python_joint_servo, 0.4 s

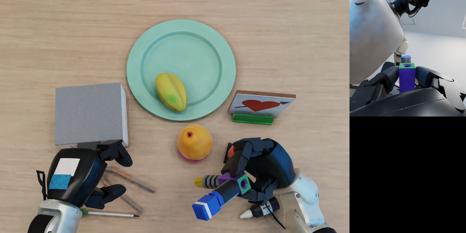R joints -19 -30 30 21 63 -36 49, 187 -74 202, -46 72 52, 88 29 38, 23, tips -7 65 133, -8 96 127, -46 39 61. L joints 2 53 -20 -47 22 37 4, 208 110 141, 3 -52 -85, 95 -24 19, 30, tips 3 65 125, 4 103 131, 44 45 57. Camera 145 10 728, 27 1 -96, -1 -100 -2
right.servo_j([-0.331, -0.531, 0.526, 0.358, 1.101, -0.624, 0.851])
right.gripper.move(0.023)
right.move_thumb(-0.007, 0.065, 0.133)
right.move_index(-0.008, 0.096, 0.127)
right.move_middle(-0.046, 0.039, 0.061)
left.servo_j([0.029, 0.932, -0.349, -0.815, 0.390, 0.652, 0.073])
left.gripper.move(0.030)
left.move_thumb(0.003, 0.065, 0.125)
left.move_index(0.004, 0.103, 0.131)
left.move_middle(0.044, 0.045, 0.057)

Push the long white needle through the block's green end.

right.servo_j([-0.583, -0.734, 0.766, 0.211, 1.077, 0.063, 0.728])
right.gripper.move(0.002)
right.move_index(-0.008, 0.097, 0.128)
left.servo_j([0.377, 0.973, -0.066, -0.286, 0.229, 0.027, 0.226])
left.gripper.move(0.037)
left.move_index(0.004, 0.103, 0.130)
